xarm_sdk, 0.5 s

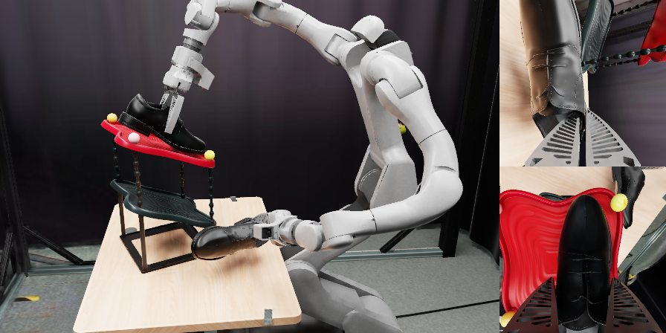R 627 17 434, 39 18 -90, -39 92 2, 98. L 353 94 132, 40 -87 -29, -2 -33 94, 7. Camera 504 1446 816, -9 -94 -34, -100 10 0
right.set_servo_cartesian([627.0, 16.7, 434.2, 178.6, 25.4, -157.9])
right.set_gripper_position(695)
left.set_servo_cartesian([353.2, 94.1, 131.9, 107.3, -8.3, 22.0])
left.set_gripper_position(53)

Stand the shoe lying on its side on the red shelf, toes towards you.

right.set_servo_cartesian([627.5, 18.3, 428.5, 178.6, 25.6, -158.2])
right.set_gripper_position(834)
left.set_servo_cartesian([352.9, 93.2, 131.4, 107.3, -8.4, 22.1])
left.set_gripper_position(0)
